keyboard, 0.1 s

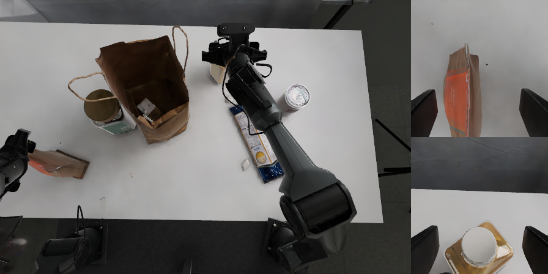R 80 561 354, -4 64 77, 100 2 3, 75. L -433 546 42, -36 88 30, 39 -15 91, 69. Camera 747, 2 99 17, 100 -2 0

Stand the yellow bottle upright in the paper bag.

R> a1 f2 w2 x1
